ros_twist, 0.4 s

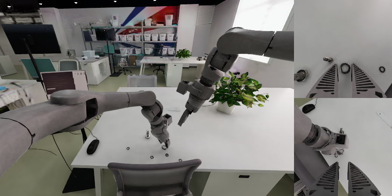R 536 -152 239, 18 23 -96, 78 -62 0, 28. L 580 -82 29, 25 -25 -93, -72 -70 0, 42. Base. Camera 43 25 630, 89 0 -45, 0 -100 0

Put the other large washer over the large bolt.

right_twist: {linear: {x: 0.000, y: 0.000, z: 0.000}, angular: {x: 0.00, y: 0.00, z: 0.00}}
right_gripper: {position: 0.029}
left_twist: {linear: {x: 0.003, y: -0.004, z: -0.004}, angular: {x: -0.01, y: 0.00, z: 0.00}}
left_gripper: {position: 0.043}
cmd_vel: {linear: {x: 0.000, y: 0.000}, angular: {z: 0.000}}
